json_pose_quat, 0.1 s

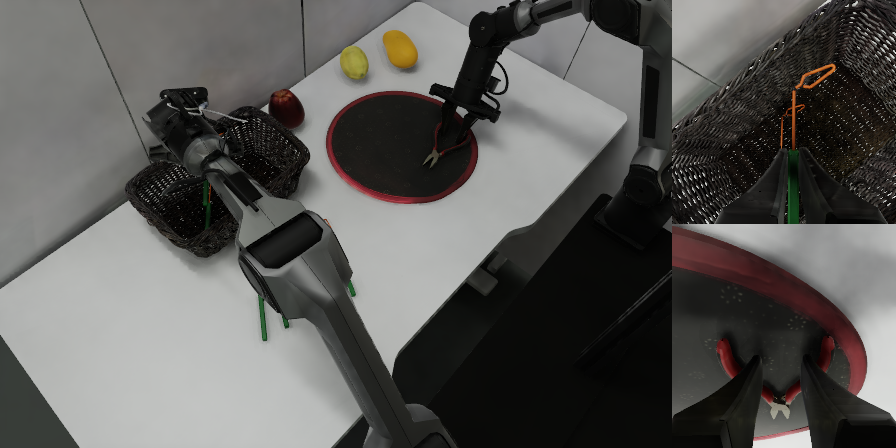R 348 -257 20, -7 34 -94, -99 -17 1, 29. L 555 186 130, 34 -28 -90, -64 -77 -1, 7. Camera -14 451 839, 38 -39 -84, -71 -71 1
{"right": {"position": [0.348, -0.257, 0.020], "rotation": [0.109, -0.752, 0.634, 0.140], "gripper": 0.029}, "left": {"position": [0.555, 0.186, 0.130], "rotation": [0.073, 0.916, -0.332, 0.213], "gripper": 0.007}}

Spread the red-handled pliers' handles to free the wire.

{"right": {"position": [0.350, -0.258, 0.041], "rotation": [0.111, -0.751, 0.636, 0.137]}, "left": {"position": [0.560, 0.192, 0.091], "rotation": [0.079, 0.917, -0.343, 0.187], "gripper": 0.000}}
